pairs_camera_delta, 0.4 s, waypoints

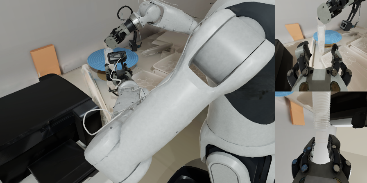R -141 -227 956, -80 59 6, 35 56 -75, 41. L -98 -106 902, -35 -57 74, 94 -21 28, 71. Camera 664, 0 -80 -59

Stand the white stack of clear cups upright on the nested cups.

R: position x=+1 y=+12 z=+7 rotation rx=-0.1 ry=+0.1 rz=-0.2 grip=-7 | L: rotation rx=-0.1 ry=+0.0 rz=+0.0 grip=+1
